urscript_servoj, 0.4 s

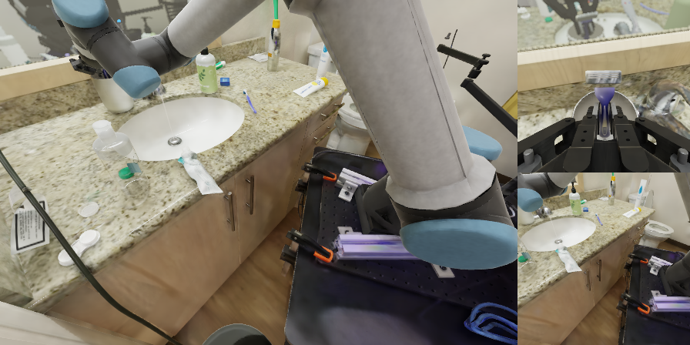R joints -197 -47 80 -171 -110 17, 833 -203 117, 56 -53 -63, -69 -73 0, 11. Camera 302 347 358, 8 -70 -71, -99 -16 4
servoj([-3.4370, -0.8170, 1.4004, -2.9865, -1.9246, 0.3054])
rq_move(223)

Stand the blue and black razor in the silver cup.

servoj([-3.4377, -0.8209, 1.3991, -2.9804, -1.9243, 0.3055])
rq_move(255)
